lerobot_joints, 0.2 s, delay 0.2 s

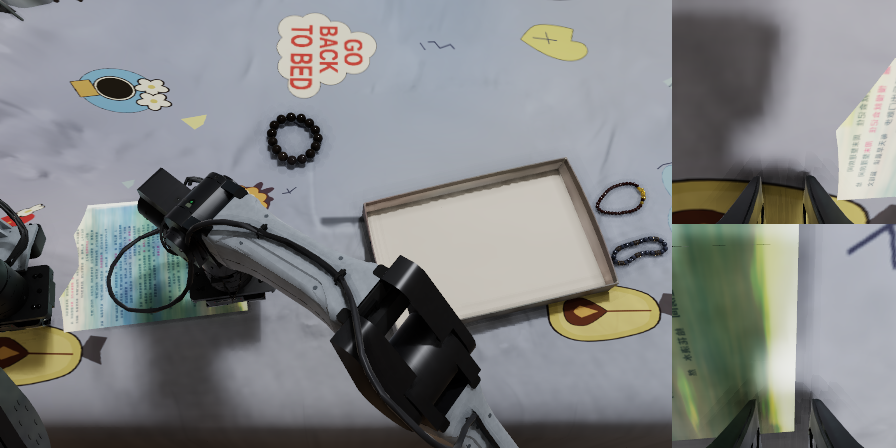R joints 51 135 115 -70 1 43, 290 125 40, 1 -1 -100, 14 -99 1, 26. L joints 31 98 64 -56 0 23, 250 385 55, 0 0 -100, 14 -99 0, 22. Camera -1 2 873, 43 -1 -91, 0 -100 0
{"right_j1.pos": 50.9, "right_j2.pos": 135.0, "right_j3.pos": 115.3, "right_j4.pos": -70.2, "right_j5.pos": 1.1, "right_j6.pos": 43.3, "right_grip.pos": 26, "left_j1.pos": 31.4, "left_j2.pos": 98.0, "left_j3.pos": 64.4, "left_j4.pos": -56.4, "left_j5.pos": 0.0, "left_j6.pos": 23.5, "left_grip.pos": 22}

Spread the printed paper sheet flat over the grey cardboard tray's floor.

{"right_j1.pos": 50.9, "right_j2.pos": 135.0, "right_j3.pos": 115.3, "right_j4.pos": -70.2, "right_j5.pos": 1.1, "right_j6.pos": 43.3, "right_grip.pos": 27, "left_j1.pos": 31.4, "left_j2.pos": 98.0, "left_j3.pos": 64.4, "left_j4.pos": -56.4, "left_j5.pos": 0.0, "left_j6.pos": 23.5, "left_grip.pos": 23}
